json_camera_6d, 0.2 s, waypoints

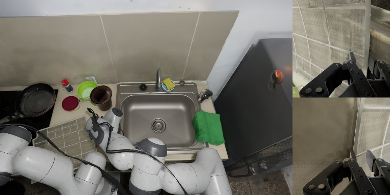R -357 273 1214, -57 56 60, -76 -9 -64, 25. L -728 378 1151, 58 19 79, -73 54 41, 27. Camera 1208, -1 -50 -87
{"right": {"position": [-0.357, 0.273, 1.214], "rotation": [0.303, 0.822, -0.482, -0.763, -0.093, -0.640], "gripper": 0.025}, "left": {"position": [-0.728, 0.378, 1.151], "rotation": [0.351, 0.818, -0.455, -0.731, 0.543, 0.412], "gripper": 0.027}}

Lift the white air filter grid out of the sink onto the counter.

{"right": {"position": [-0.334, 0.250, 1.181], "rotation": [0.302, 0.822, -0.484, -0.763, -0.096, -0.639], "gripper": 0.026}, "left": {"position": [-0.742, 0.360, 1.121], "rotation": [0.353, 0.817, -0.456, -0.727, 0.546, 0.416], "gripper": 0.046}}
